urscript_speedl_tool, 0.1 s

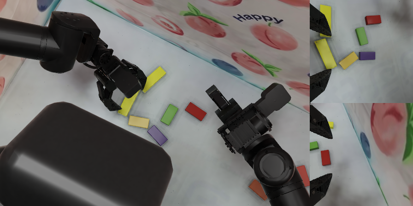R 185 1036 179, -4 91 42, 64 34 -69, 81. L -68 1109 203, 31 89 -33, -74 0 -68, 79. Camera 1168, 0 99 17, 100 0 0

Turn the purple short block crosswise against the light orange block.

speedl(in_tool([0.000, 0.000, 0.000, 0.00, 0.00, 0.00]), a=5) # right
rq_move(39) # right
speedl(in_tool([-0.060, 0.001, -0.056, -0.05, 0.07, 0.05]), a=5) # left
rq_move(40) # left
